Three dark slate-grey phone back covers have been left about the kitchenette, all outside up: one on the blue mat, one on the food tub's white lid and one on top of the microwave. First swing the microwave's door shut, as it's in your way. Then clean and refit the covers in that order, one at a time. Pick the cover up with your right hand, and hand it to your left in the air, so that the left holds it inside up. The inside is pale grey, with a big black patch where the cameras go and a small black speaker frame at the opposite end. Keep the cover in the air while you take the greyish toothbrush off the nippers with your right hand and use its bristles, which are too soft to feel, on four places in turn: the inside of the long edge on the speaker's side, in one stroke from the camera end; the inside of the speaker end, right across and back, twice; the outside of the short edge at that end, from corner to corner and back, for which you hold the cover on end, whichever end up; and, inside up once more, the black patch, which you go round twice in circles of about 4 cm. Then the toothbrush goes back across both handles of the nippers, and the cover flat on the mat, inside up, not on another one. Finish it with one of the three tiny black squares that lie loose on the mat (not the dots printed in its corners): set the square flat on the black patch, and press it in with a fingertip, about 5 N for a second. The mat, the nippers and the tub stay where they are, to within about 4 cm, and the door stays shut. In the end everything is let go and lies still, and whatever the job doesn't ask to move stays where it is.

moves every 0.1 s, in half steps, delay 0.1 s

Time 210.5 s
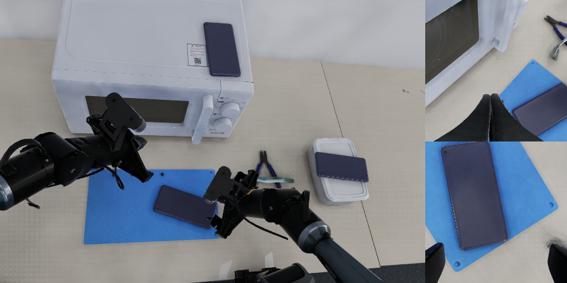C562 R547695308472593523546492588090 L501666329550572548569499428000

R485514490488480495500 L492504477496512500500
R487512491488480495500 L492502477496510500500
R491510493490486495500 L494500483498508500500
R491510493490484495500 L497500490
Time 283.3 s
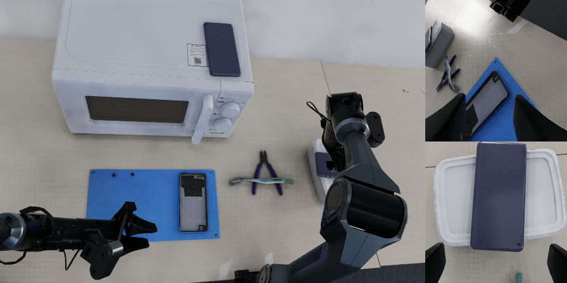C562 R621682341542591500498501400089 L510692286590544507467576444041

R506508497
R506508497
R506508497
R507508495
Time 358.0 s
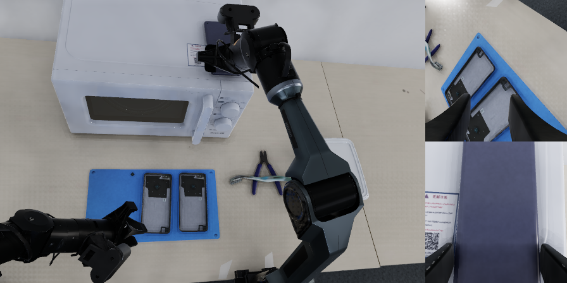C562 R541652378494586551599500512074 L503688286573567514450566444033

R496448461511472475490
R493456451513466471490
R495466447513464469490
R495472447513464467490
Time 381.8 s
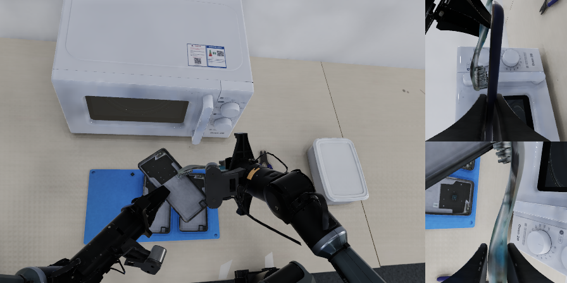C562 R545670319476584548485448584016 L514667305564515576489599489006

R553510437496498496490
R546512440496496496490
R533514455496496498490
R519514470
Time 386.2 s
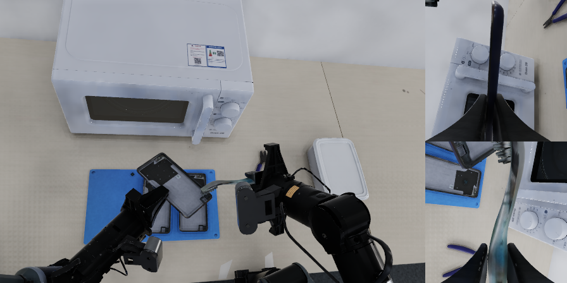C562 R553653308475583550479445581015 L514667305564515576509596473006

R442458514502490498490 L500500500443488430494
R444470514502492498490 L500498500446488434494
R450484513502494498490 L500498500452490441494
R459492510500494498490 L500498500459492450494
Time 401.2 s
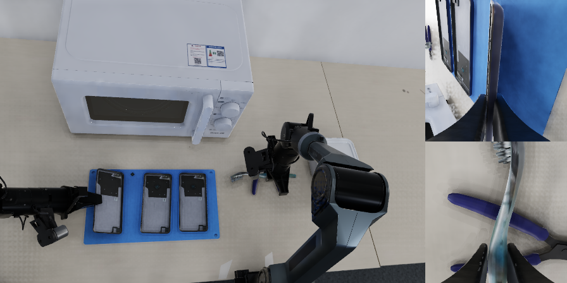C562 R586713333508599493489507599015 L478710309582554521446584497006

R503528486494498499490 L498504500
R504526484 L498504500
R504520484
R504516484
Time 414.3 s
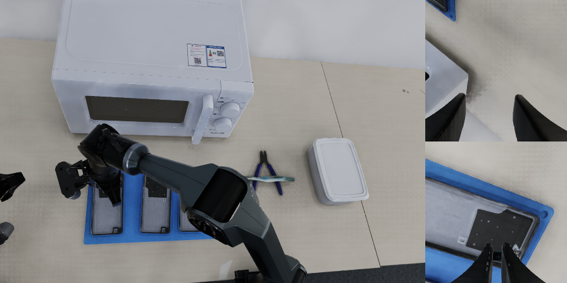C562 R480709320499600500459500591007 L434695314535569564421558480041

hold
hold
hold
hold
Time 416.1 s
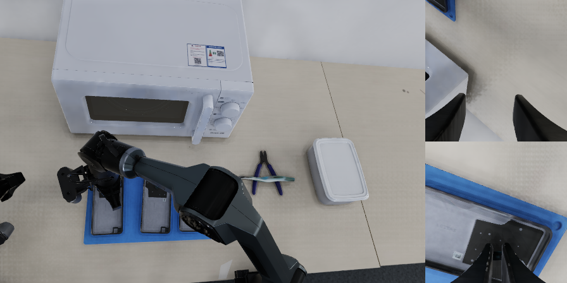C562 R480716319500600499459501591007 L434695314535569564421558480041

R504506504
R504506504
R502506502
R502506502
hold
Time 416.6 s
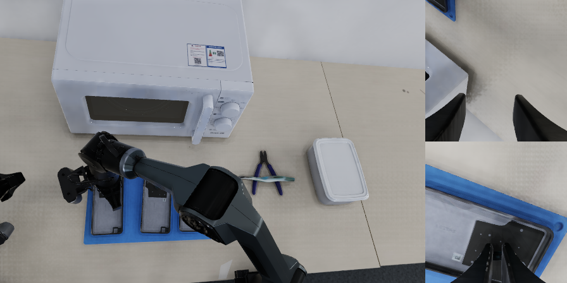C562 R480717319500600499459501591007 L434695314535569564421558480041

hold
hold
hold
R502492500500502500514
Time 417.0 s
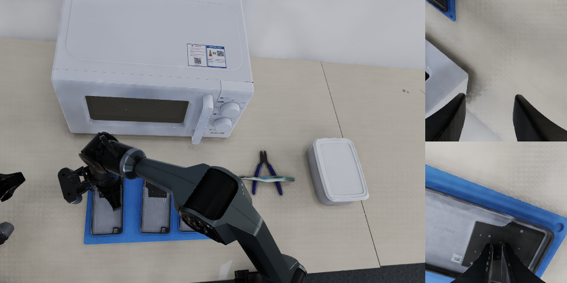C562 R480717319500600500459500591007 L434695314535569564421558480041

R500484500500502500509
R500482502
R497478506502500502500
R495478514506500505500
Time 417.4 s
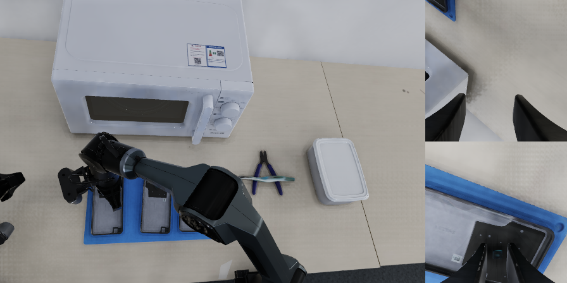C562 R480717319500600500459500591016 L434695314535569564421558480041

R490480519510500505500
R492488517510500505500
R493494511508502505500
R502518500500502500500
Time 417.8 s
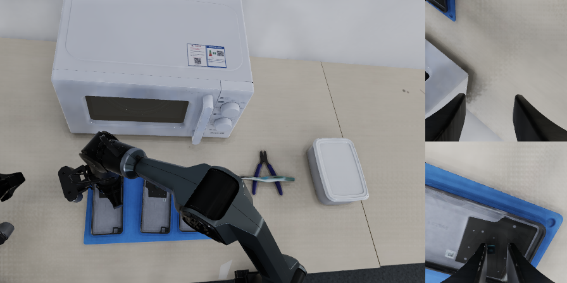C562 R480717321500600502459498591016 L434695314535569564421558480041

R515540491495502493500
R513534491495500493500
R513528491497500494500
R513528491497502494500
R511528491497502494500
R511528491497500494500
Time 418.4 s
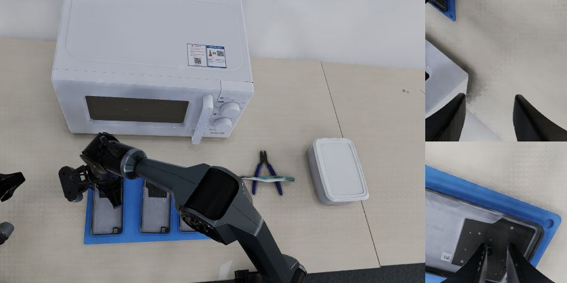C562 R479717321499600503459496591016 L434695314535569564421558480041

R513528491497500494500
R513526493497500494500
R511526491497500494500
R511526491497500494500
R511526491497500494500
R513526493497500494500
R513526493497500494500
R507494495498500498500
R500464496
R498436498500500502500
R494408499502500504500
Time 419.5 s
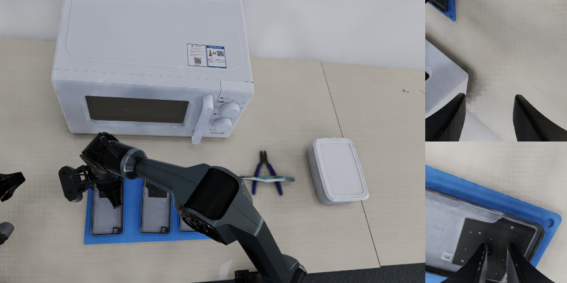C562 R480717321500600503460497591016 L434695314535569564421558480041

R490416503503500506500
R487438505503500506500
R492462501
R494472501
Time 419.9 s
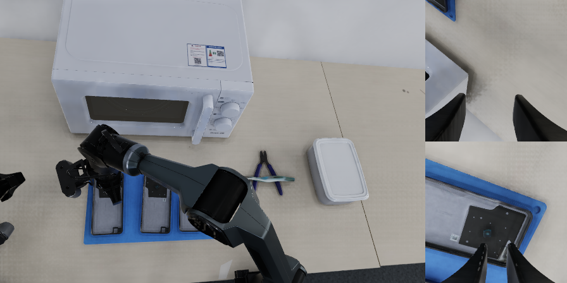C562 R480709321499600504460496591016 L434695314535569564421558480041

R494472501
R492472501
R492476501
R494484501
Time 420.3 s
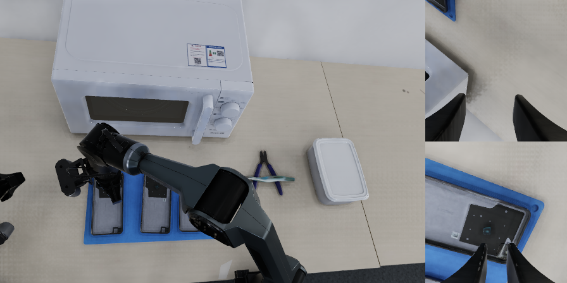C562 R479707322499600504460496592016 L434695314535569564421558480041

R498494500
hold
hold
hold
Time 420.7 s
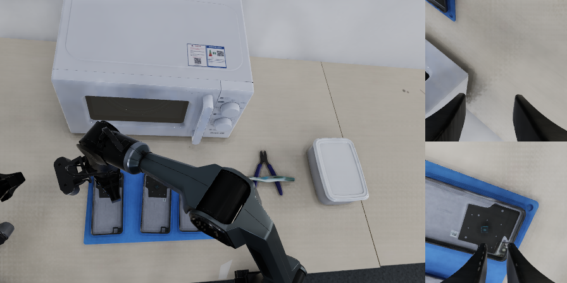C562 R479706322498600504460495592016 L434695314535569564421558480041

R510488499500502500540
R518478498502502498540
R543476496503506494529
R563482494503510490509
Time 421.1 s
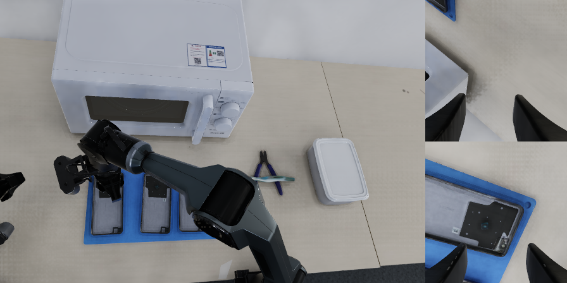C562 R480703322497600505460494592054 L434695314535569564421558480041

R581492494503512486500
R589498497503514486500
R591500497505514486500
R591500497507514489500
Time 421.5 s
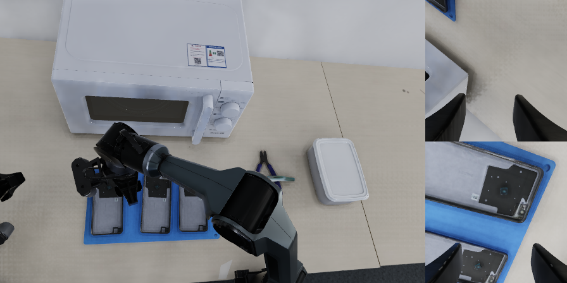C562 R492700320504600506465496594059 L434695314535569564421558480041

R589498499507514489500
R584498501509514491500
R584498501509512491500
R584500501509512491500
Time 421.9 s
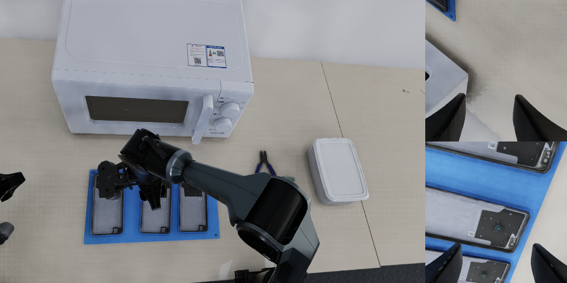C562 R507698318511599509472495596059 L434695314535569564421558480041

R584500501509512491500
R586500501509512491500
R587500499509512491500
R587500497509512491500
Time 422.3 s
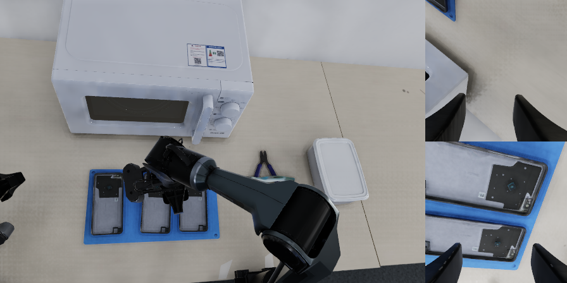C562 R519697318516598511477493597059 L434695314535569564421558480041

R585500497509512491500
R585500497509512491500
R585500497509512491500
R587498497509512491500
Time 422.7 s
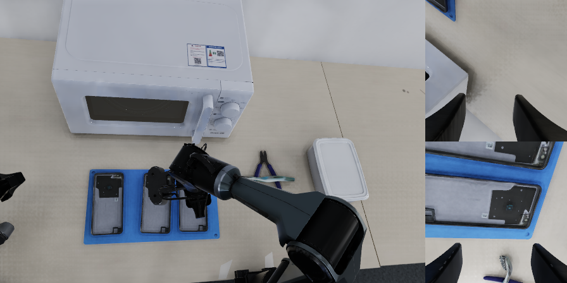C562 R535695316523596514484489598059 L434695314535569564421558480041

R587498497509512491500
R581500496509512491500
R559502498507508493500
R548502499505506494500
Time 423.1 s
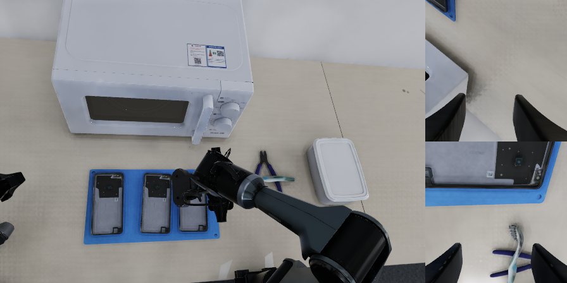C562 R549694315529594517490486598059 L434695314535569564421558480041

R542502498505506494500
R540504498505506494500
R536504498504504496500
R526504499
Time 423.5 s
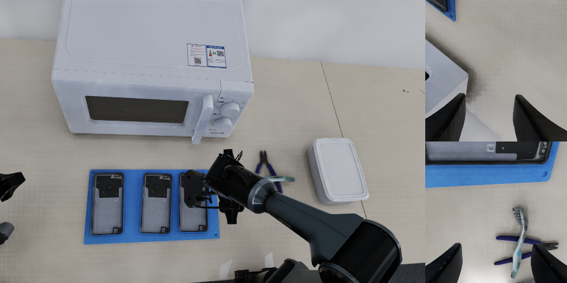C562 R555693315532593517493484598059 L434695314535569564421558480041

R522504498502502498500
R520506500502500496500
R520506500502500496500
R522506498502502496500
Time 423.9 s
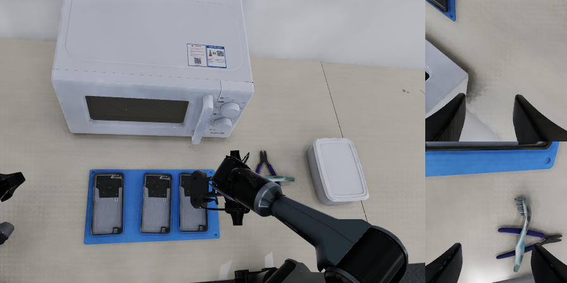C562 R559693314533593518494483598059 L434695314535569564421558480041

R522504498
R516506500
R510506501
R506506501
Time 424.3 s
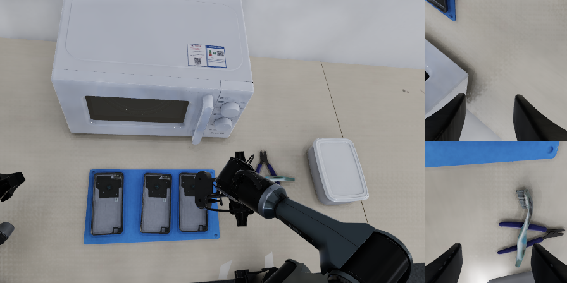C562 R561693314534592518496482598059 L434695314535569564421558480041

R504506500
R504506500
R504506500
R504506500
R502504500
hold
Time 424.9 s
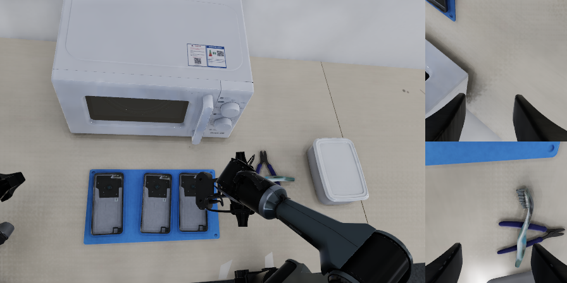C562 R562693314534592519495482598059 L434695314535569564421558480041

hold
hold
hold
hold
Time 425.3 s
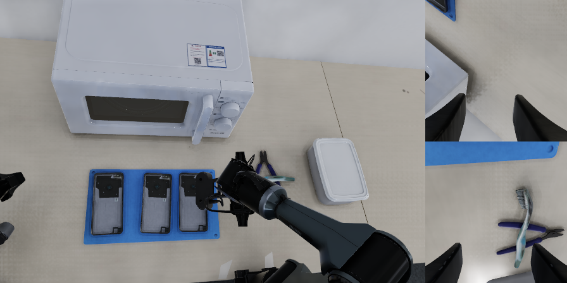C562 R562693314534592519495481598059 L434695314535569564421558480041

hold
hold
hold
hold
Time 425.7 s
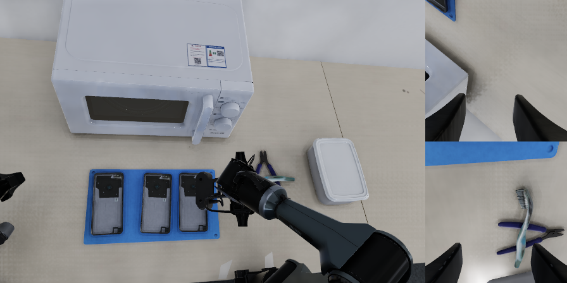C562 R562693314534592519495481598059 L434695314535569564421558480041

hold
hold
hold
hold
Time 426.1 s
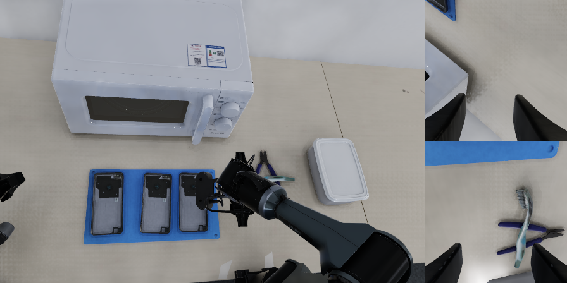C562 R562694314534592519495481598059 L434695314535569564421558480041

hold
hold
hold
hold
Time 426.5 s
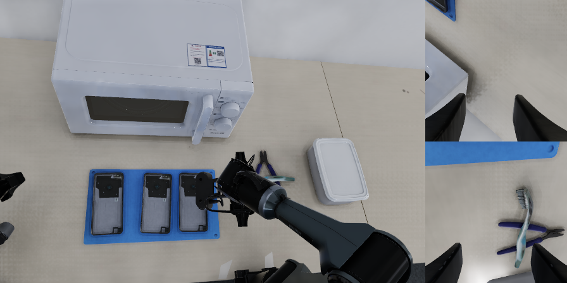C562 R562694314534592519495482598059 L434695314535569564421558480041

done
